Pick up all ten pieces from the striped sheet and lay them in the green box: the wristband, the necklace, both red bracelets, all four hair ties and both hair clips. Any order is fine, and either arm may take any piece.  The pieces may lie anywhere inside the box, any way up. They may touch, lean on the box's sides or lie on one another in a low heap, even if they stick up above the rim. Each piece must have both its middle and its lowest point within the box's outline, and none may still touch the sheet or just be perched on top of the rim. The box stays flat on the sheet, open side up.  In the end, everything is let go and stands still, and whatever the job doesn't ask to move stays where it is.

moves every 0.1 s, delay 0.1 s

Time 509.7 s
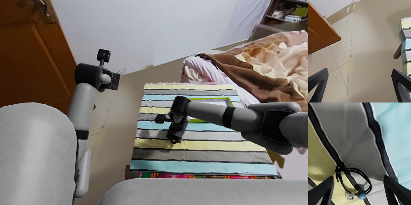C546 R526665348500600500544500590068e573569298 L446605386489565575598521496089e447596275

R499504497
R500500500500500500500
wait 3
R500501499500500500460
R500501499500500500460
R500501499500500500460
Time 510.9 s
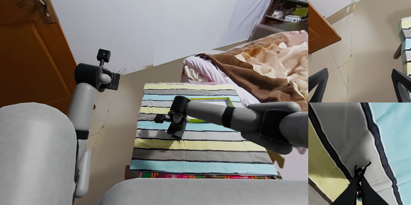C546 R526665349500600501543499590006e573569298 L446605386489565575598521496089e447596275

R501502498499500500495
R500502498
R500502499
R500502499
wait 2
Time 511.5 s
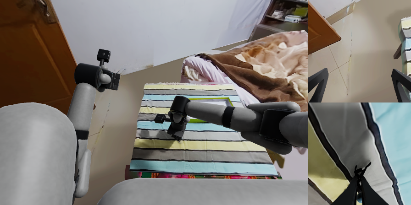C546 R526665348500600500543500590006e574568299 L446605386489565575598521496089e447596275

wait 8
R506489504500500500506
R512478508
R520475515503504502500
R527476524506509504500
R527482524506510504500
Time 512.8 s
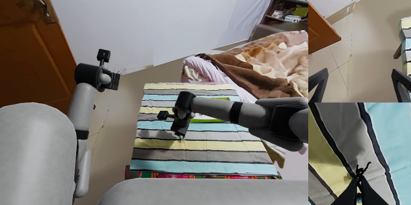C546 R532658351497600501547500588006e579565298 L446605386489565575598521496089e447596275

R527485523507509505500
R524485523507509507500
R526487522507509505500
R528489522507510504500
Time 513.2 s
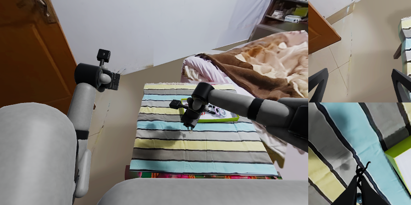C546 R543653360491599510558498581006e587564295 L446605386489565575598521496089e447596275

R525488523507510506500
R525488522506509506500
R527489522507509505500
R527491523507510506500
